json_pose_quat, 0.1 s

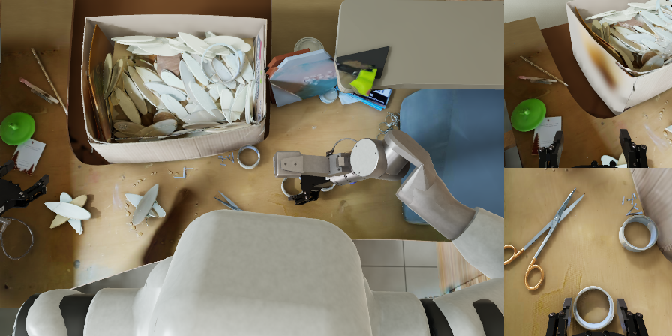R 273 -85 25, 0 50 -86, 100 0 0, 56. L 261 450 140, 77 -30 -57, -36 -93 -1, 70. Camera 52 6 1021, 25 0 -97, 1 -100 0
{"right": {"position": [0.273, -0.085, 0.025], "rotation": [0.182, -0.683, -0.683, -0.186], "gripper": 0.056}, "left": {"position": [0.261, 0.450, 0.140], "rotation": [0.083, 0.870, -0.165, 0.457], "gripper": 0.070}}

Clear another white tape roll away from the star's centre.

{"right": {"position": [0.273, -0.085, 0.022], "rotation": [0.183, -0.683, -0.683, -0.185], "gripper": 0.015}}
